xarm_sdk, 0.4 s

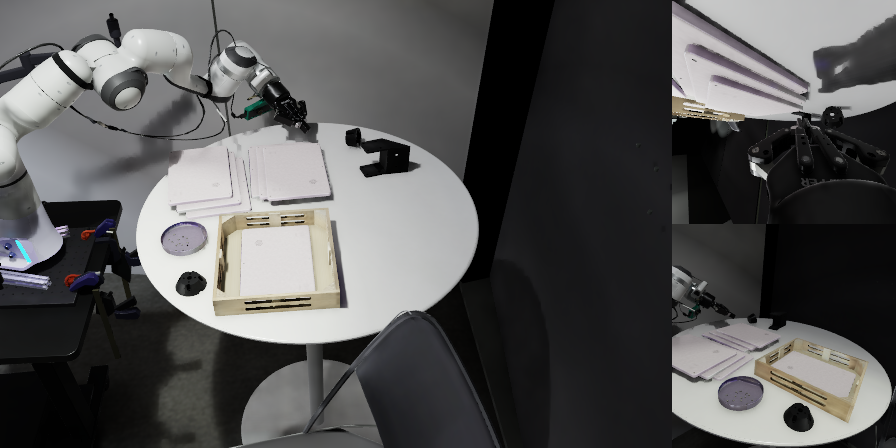R 737 355 68, 65 -58 -50, 63 77 -7, 7. Camera 828 -1202 1006, 0 76 -65, 100 0 0
arm.set_servo_cartesian([737.1, 354.7, 68.0, -172.0, 59.9, 147.5])
arm.set_gripper_position(68)

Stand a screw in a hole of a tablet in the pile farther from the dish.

arm.set_servo_cartesian([737.1, 353.8, 71.2, -171.1, 59.6, 148.5])
arm.set_gripper_position(67)
